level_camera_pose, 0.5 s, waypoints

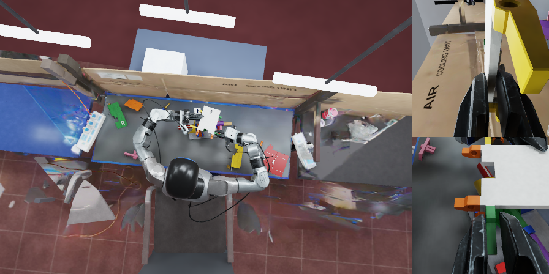R 60 1100 185, -88 40 25, 27 0 96, 11. L -18 1093 268, 100 10 -1, -10 99 4, 6. Camera 1270, 0 99 15, 100 0 0
R515775296412540525527500596011 L495773317600510499490599504006

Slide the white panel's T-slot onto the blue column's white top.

R524771293412541525527500596024 L495773317600509500491600504000
